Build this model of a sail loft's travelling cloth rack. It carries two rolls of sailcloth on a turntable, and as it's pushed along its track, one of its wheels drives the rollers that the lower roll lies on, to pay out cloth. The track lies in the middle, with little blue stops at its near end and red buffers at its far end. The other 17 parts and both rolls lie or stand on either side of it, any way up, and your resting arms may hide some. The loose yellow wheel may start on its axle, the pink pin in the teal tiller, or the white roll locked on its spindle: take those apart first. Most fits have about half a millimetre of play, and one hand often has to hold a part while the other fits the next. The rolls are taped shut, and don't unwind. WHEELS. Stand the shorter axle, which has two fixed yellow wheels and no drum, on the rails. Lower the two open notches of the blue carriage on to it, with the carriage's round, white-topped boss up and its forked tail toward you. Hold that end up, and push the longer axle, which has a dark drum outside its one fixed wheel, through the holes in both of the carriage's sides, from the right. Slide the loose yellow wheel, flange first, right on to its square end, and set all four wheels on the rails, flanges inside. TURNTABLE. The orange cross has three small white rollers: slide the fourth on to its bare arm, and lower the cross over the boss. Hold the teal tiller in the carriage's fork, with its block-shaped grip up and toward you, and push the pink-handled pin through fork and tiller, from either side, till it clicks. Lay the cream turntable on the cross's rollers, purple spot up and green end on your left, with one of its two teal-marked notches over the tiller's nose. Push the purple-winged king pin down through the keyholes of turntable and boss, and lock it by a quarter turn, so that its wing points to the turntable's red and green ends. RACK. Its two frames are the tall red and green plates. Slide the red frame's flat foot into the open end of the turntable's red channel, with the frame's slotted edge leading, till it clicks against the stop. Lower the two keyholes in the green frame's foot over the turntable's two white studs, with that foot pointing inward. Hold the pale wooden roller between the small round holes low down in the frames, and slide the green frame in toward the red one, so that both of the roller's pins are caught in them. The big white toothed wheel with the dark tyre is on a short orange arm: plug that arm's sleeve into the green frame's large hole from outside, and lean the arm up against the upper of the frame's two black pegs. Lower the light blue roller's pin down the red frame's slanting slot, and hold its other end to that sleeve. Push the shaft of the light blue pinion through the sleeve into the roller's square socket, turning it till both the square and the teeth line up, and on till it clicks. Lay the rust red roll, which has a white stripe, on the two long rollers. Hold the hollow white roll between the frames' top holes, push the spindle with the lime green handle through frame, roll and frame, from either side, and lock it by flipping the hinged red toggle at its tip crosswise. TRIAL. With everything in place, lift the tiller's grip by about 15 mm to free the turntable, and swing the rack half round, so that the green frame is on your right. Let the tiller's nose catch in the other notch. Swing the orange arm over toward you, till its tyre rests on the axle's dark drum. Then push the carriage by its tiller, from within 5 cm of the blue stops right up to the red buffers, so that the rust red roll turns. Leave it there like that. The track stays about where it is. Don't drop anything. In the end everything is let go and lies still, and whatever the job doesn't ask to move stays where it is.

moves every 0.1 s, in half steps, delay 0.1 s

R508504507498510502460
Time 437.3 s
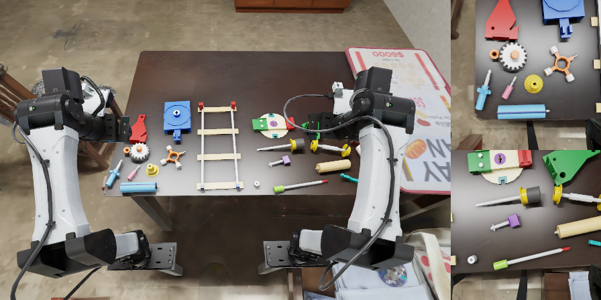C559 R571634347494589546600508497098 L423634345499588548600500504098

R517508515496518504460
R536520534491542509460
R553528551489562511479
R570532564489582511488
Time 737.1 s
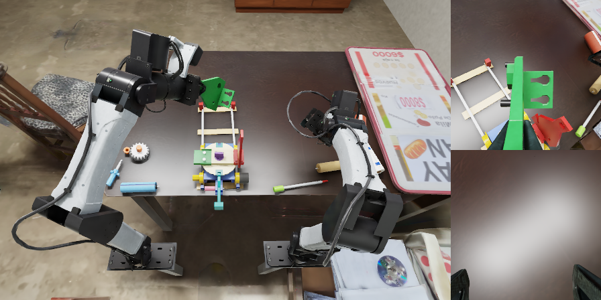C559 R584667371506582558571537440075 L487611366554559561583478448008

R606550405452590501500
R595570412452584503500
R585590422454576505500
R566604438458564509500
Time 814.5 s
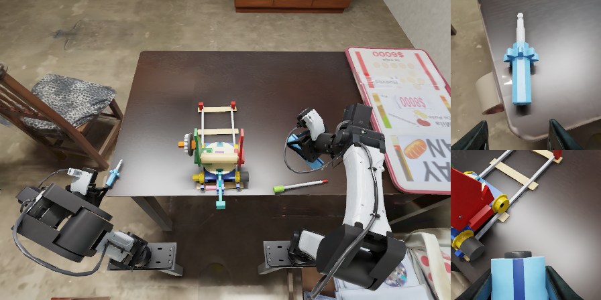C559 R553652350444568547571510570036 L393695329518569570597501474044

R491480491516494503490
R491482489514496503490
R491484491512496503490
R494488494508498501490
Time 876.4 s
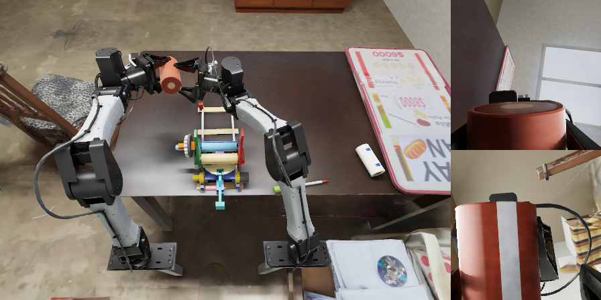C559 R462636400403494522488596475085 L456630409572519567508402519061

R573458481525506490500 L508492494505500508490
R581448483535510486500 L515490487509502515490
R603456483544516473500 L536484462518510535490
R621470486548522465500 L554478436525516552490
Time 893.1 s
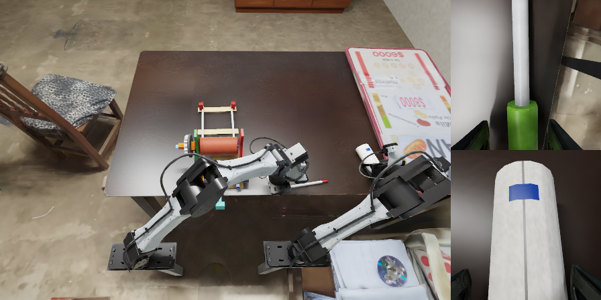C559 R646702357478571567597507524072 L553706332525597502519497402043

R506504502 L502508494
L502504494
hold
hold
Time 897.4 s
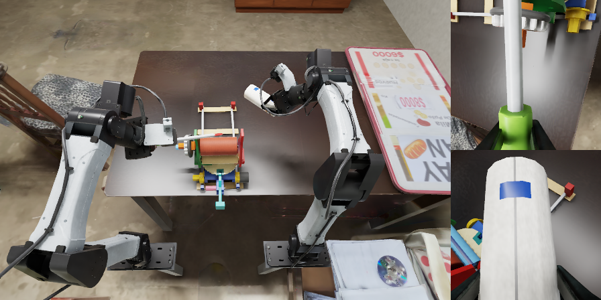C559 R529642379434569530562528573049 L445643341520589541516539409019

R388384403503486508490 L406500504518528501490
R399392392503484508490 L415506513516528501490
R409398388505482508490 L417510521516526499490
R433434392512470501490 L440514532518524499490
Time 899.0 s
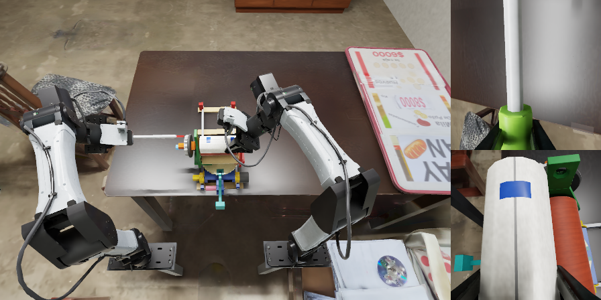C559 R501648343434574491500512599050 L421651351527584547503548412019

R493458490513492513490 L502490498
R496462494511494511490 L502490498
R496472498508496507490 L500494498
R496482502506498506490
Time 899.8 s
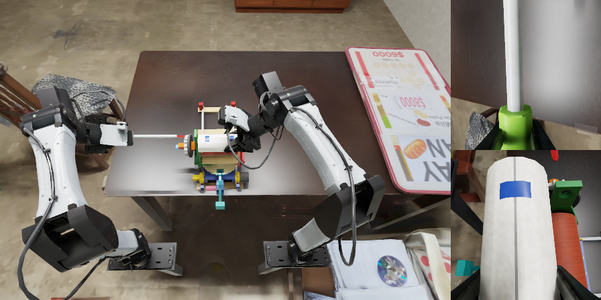C559 R500643341429570493496506600049 L422649351526583549503550413019

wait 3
R501504508502502498490 L502504504
R501508514504500498490 L504510506
R503512522504502496490 L507516510
R504518528504504494490 L507520512
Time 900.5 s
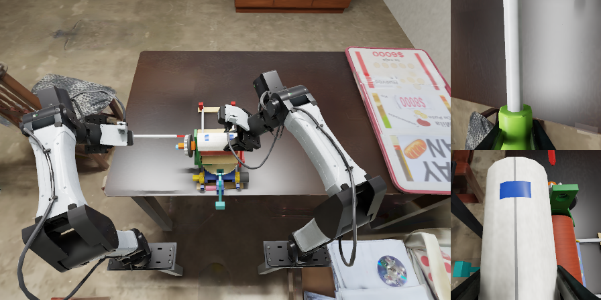C559 R500642342429570494495504600049 L422649351526583549502550414019

R504528534502504494490 L509524513
R504536538500504494490 L509526513
R505544542497504492490 L507524514498496498490
R503550544495504492490 L507524512
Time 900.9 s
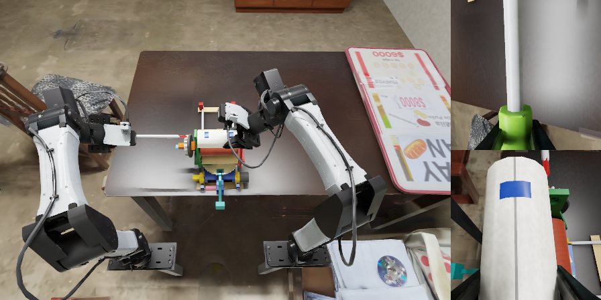C559 R500642345428570496496501600049 L424651352527583549501551414019

R501552544495504492490 L507520510
R503548544495502492490 L508518507
R504542536497502492490 L504514504
R504540534497502492490 L502514504
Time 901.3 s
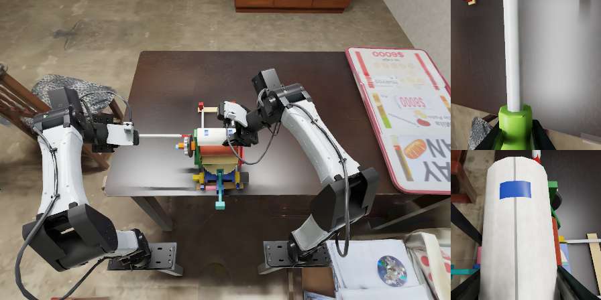C559 R499646349429570496496502600050 L425652353528582549502551414019

R504538530497502492490 L502514502498494500490
R504540530495504492490 L504514502
R504540530495504492490 L504514500
R504540530494504492490 L504512502
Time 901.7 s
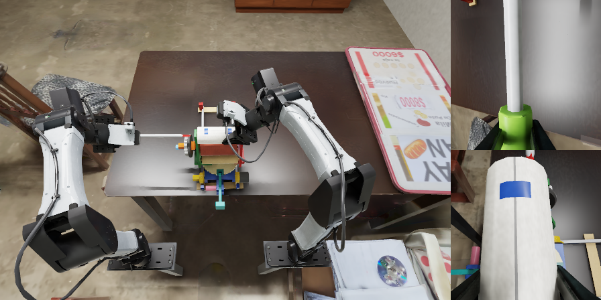C559 R499647351429570496496501600050 L426652353528582550502551414019

R504540530494504494490 L504512502
R504538528494502494490 L504512502496496502490
R504536524494502494490 L502514502496496502490
R503532518494502494490 L498514502496496502490
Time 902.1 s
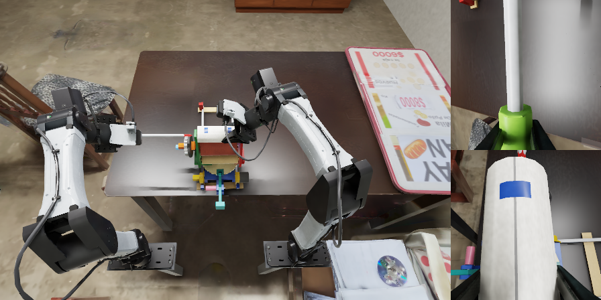C559 R499648353429570496496501600050 L427652353529582550502551414019

R503530514494502494490 L496514500496494502490
R505528514496502494490 L496514500496494502490
R505528514494502494490 L494514500496494502490
R505526512496502494490 L496512500496496502490
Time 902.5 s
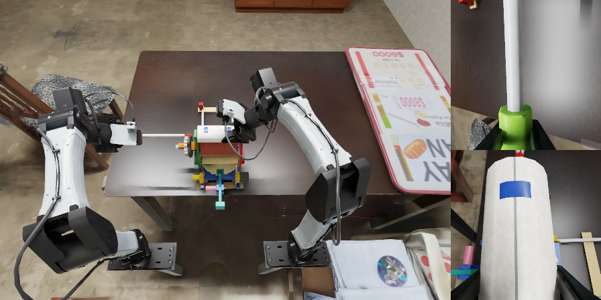C559 R499650354429570496496502600050 L427653353528582549503551414019

R505518510498502494490 L496508502
R504508504 L498504502
R502504502 L498504502
hold
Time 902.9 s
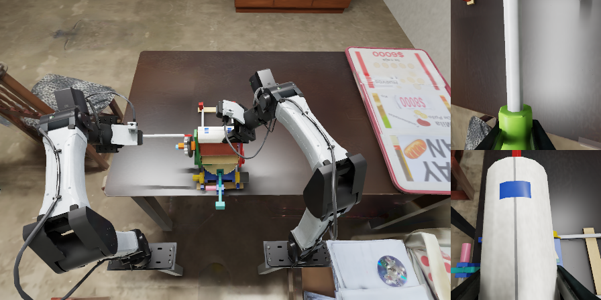C559 R499652355430571495497504600050 L427653354527583549503550414019

hold
hold
hold
hold
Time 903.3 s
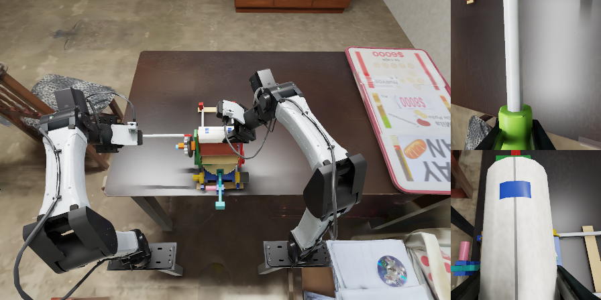C559 R499652355431572496497503600050 L427653354527583549503550414019

R498500496 L504502500
R498500494 L506504500
R497502492 L510504499
R501502492 L510502499
R501504492 L512498499
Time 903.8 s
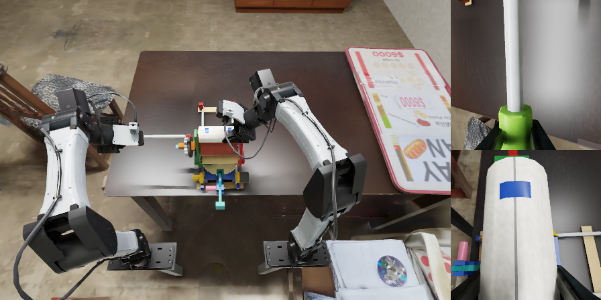C559 R499652355431572496497502600050 L428654353527583548503549413019

R501504492 L512496501
R501504490 L516496501
R503504490 L516494499
R503504490 L518492499
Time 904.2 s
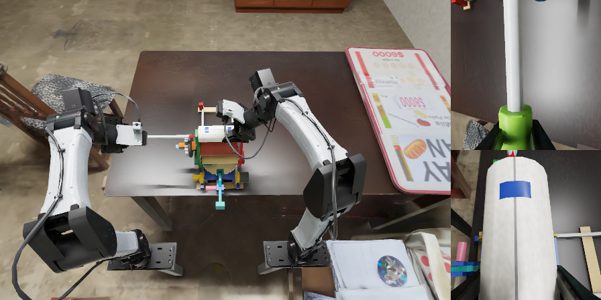C559 R499652355431572497497502600050 L430655354528583548503549413019

R503504490 L520492497
R501502490 L520492497
R502498494 L518494497
R502494496 L512494497
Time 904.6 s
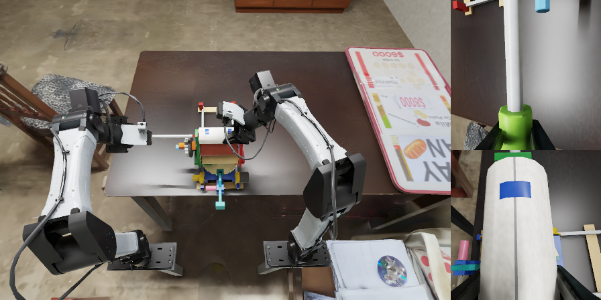C559 R499653355431572495497504600050 L434654354528583548503549413019

R500492496 L514496497
R500496496 L514496497
L512496497
L506496498
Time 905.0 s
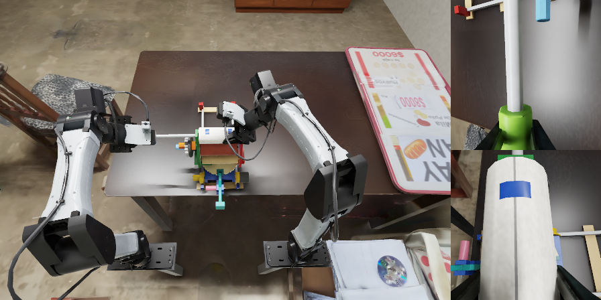C559 R500653354431572496497503600050 L437654354529583548503549413019

L500496496
L498498496
L498498496
L498498496
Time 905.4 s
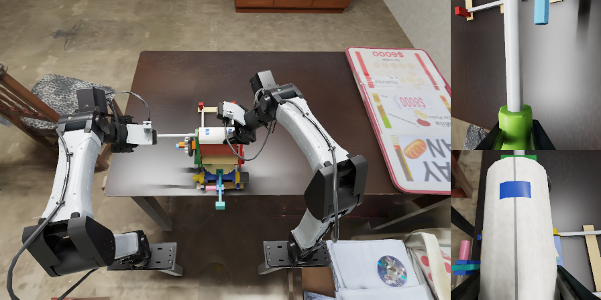C559 R500653354431572496497503600050 L437654354528583548504549413019

L498498496
L498498498
hold
hold
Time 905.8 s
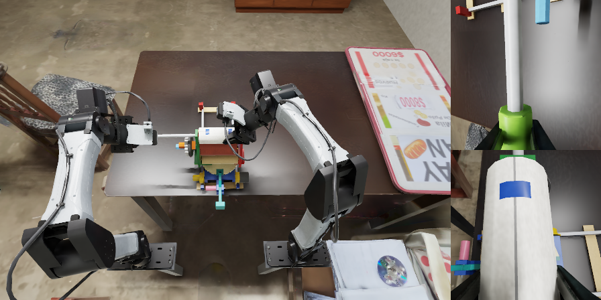C559 R500653354431572496498503600050 L437654354527583549504550413019

hold
L504500502
L508498503
L512498505500502500490
L514498505
L524500504
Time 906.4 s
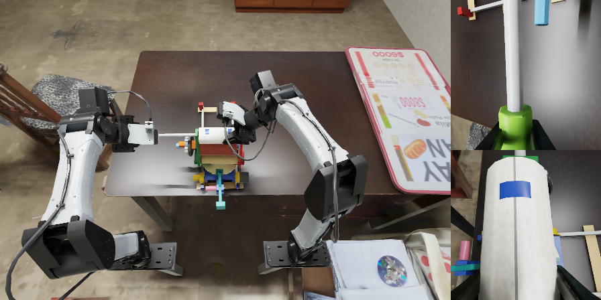C559 R499653354431572496498503600050 L438653354527583549503550414019

L530500504
L538500504
L542500501
L544500501
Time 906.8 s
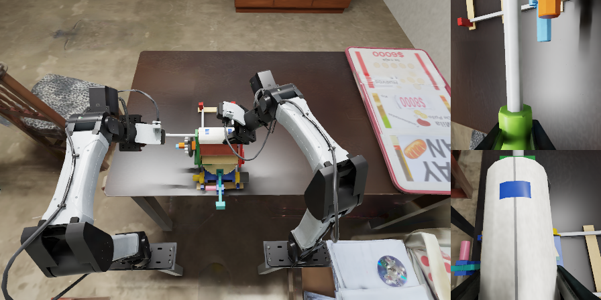C559 R499653354431572496498503600050 L445653355528583549501550414019

L544500501
L544500501
L544500501
L528500500
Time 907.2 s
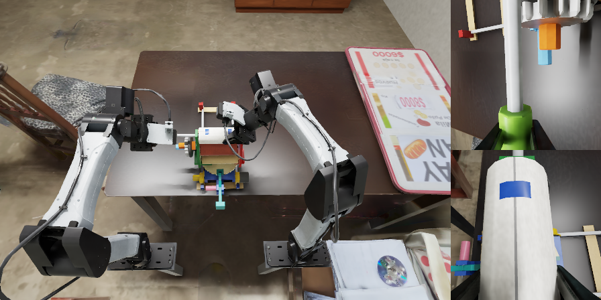C559 R499653354431572496498503600050 L452653355527583548500550414019

L526502502
L524502502
L526502502
L522502503
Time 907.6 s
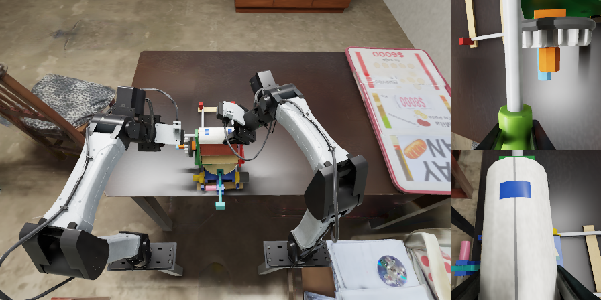C559 R499653354431572496498503600050 L457653355527583549501550414019

L518502503
L518502505
L518502505
L518500507
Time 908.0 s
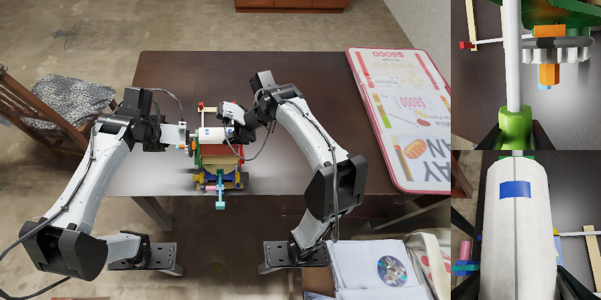C559 R499653354431572496498503600050 L460653354527583549501551414019

L516500507
L512500507
L508500507
L506500508
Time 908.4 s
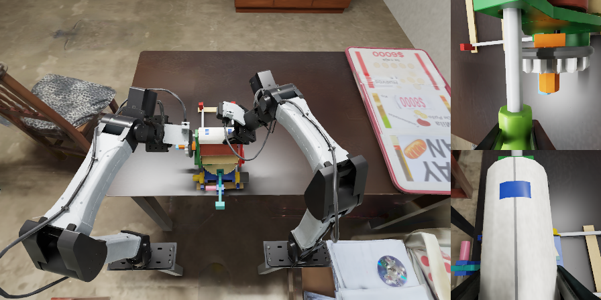C559 R499653354431572496498503600050 L461653354526583549502551414019

L505500508
L505500508
L505500508
L505500508
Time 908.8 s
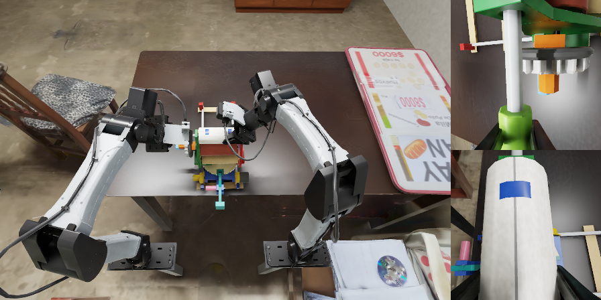C559 R499653354431572496498503600050 L461653354526583549502550414019

L504500506
L504500504
L504500502
hold
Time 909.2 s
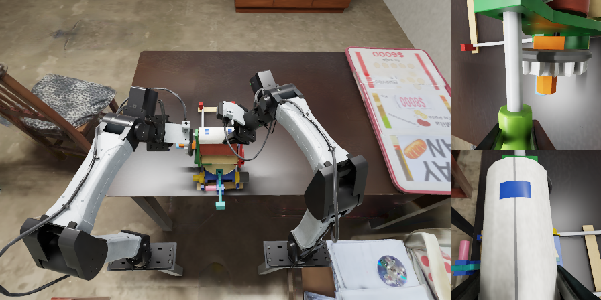C559 R499653354431572497498503600050 L462653355527583549503550414019

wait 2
R502500498500502500490 L500498502502504498490
R502500498500504500490 L500500504502506498490
R504500498502506500490 L506500506502510496490
R504500500502508498490 L514500505502512496490
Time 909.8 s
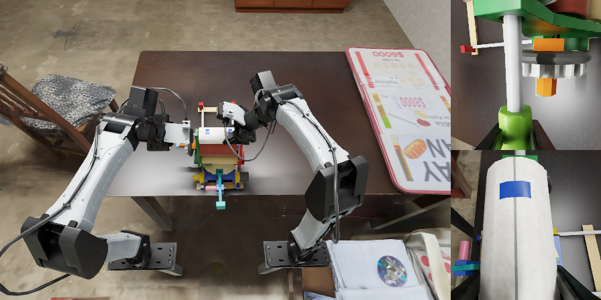C559 R500653354431572497499503600050 L462653355528583549501550414019

R502500502502506498490 L514500503502510496490
L514498503502508498490
R500502504 L510498501
R500502504 L508498501
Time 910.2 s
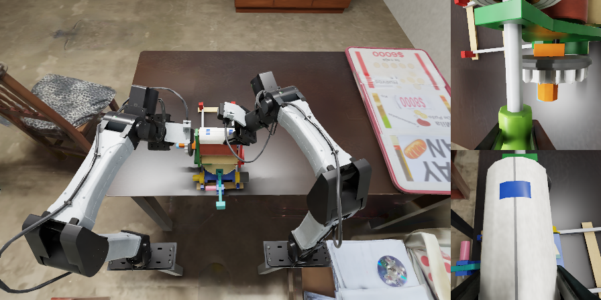C559 R500652354431572499501503600050 L463654356530583548500550413019

L506498500
L506498500
L506498500
L506498500
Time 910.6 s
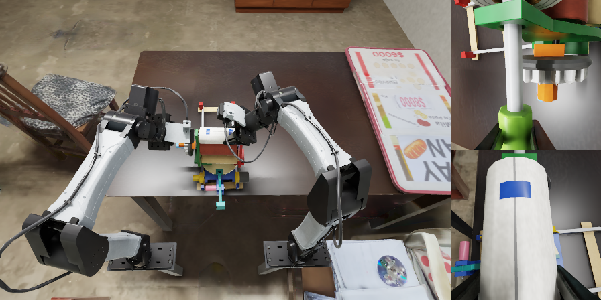C559 R500652354431572499501502600050 L463654356530583548500550414019

L506498500
L506498500
L506498500
L506500500
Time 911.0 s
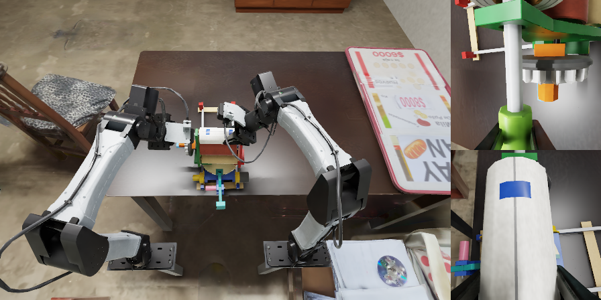C559 R500653354431573499501502600050 L463654356530583548499551414019

L506500500
L504500500
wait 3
L504500498500500496490
L506500498
L510500497
L514500497
L518500497
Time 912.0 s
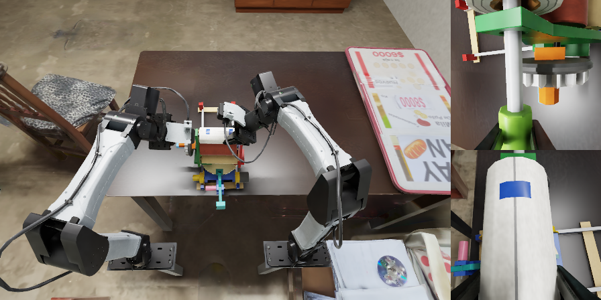C559 R500652354431573500501502600050 L464654356531582548498551414019

L520500497
L520500497
L520500497
L520500497
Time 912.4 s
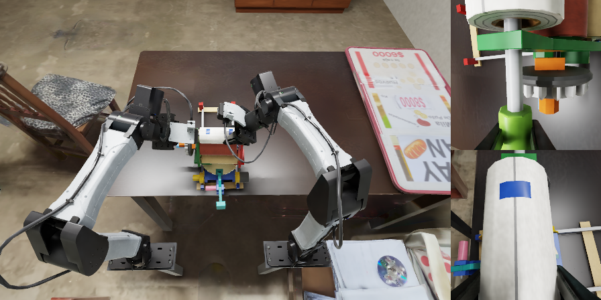C559 R500652354431573500501502600050 L467654356531582548498551414019

L520500497
L516500497
L512500497
L506500498
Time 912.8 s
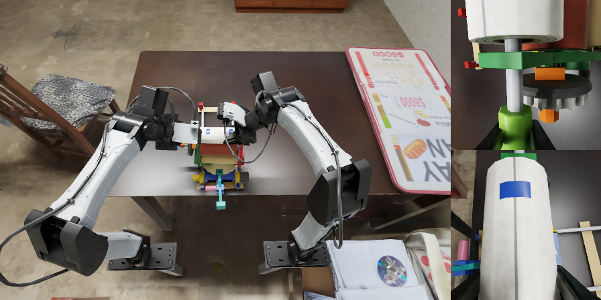C559 R500652354431573500501501600050 L469653356531582549499551414019

L506500498
L506500498
L506500498
L504500498
hold
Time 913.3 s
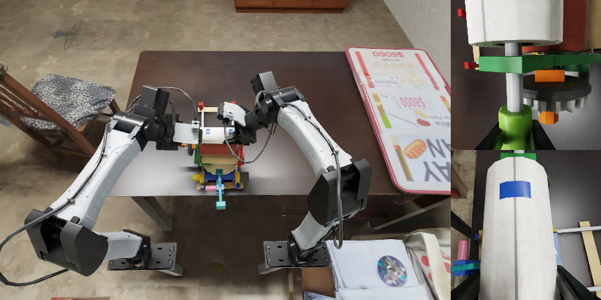C559 R500652354431573500501501600050 L469653356531582549499551414019

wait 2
L506500498498500496490
L510502497
L516500499
L520500499
L522502499
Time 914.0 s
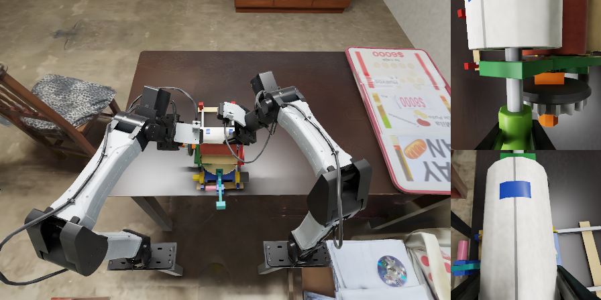C559 R500652354431573500501501600050 L471653356531582548499551414019

L520502499
L520502499
L524502500
L524502500
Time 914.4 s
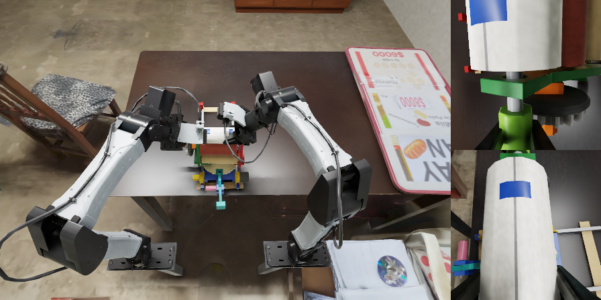C559 R500652354431573500501501600050 L473653356531582549500551414019

L522502499
L518502499498502494490
L516502499498502494490
L514502499498504494490
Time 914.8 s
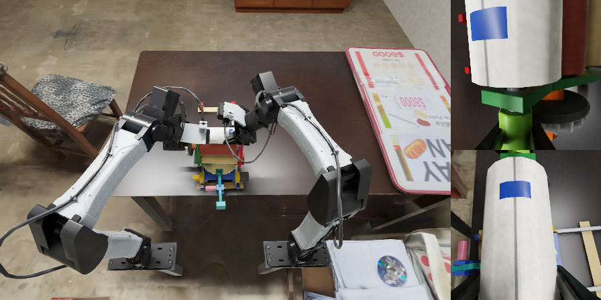C559 R500652354431573500501501600050 L474653356530582549499551414019

L514502499498504494490
L514502499498504494490
L514502499498504494490
L514502499498502494490
L514502499498502494490
L512502499498502494490
L512502499498502494490
L512502499498502494490
L512502499498502494490
L512502497498502494490
L510502497498502494490
L510502497498502494490
L510502499498502494490
L510502499498502494490
L510502499
L510502497
L510502497
L510502497
L508502497
L508502499
R498498500 L508500503500500498490
R496498502502498502490 L506498508502498500490
R496498502 L506498506
R496498502 L504500504
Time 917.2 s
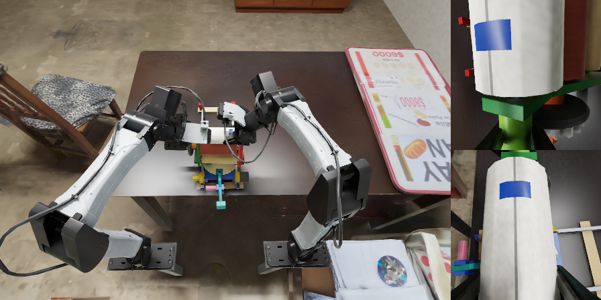C559 R500653354431573500501502600050 L475653356531582548499551414019

R496500502 L500500504
L500500504
R498502504 L500500504
R498504506502500502490 L500500504
R498504506 L500500504
R498504504 L500500504
R498504504 L500500504
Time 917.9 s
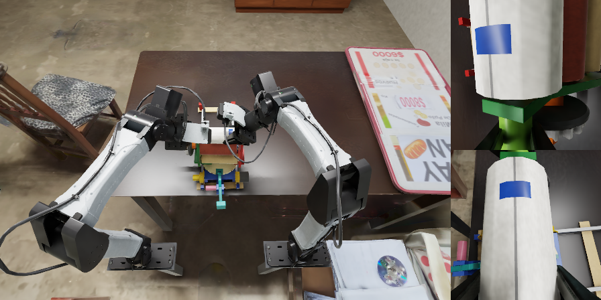C559 R500653354431573500501501600050 L475653356531582548499551414019

R498504502 L500500504
R498502502 L500500504
L500500504
L500500504
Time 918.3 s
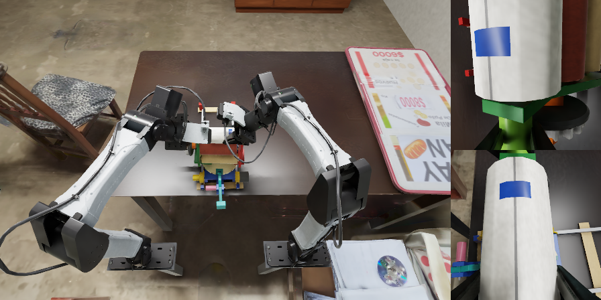C559 R500653355431572500501501600050 L475653356531582548499551414019

L500500504
L500500504
L500500504
L500500504
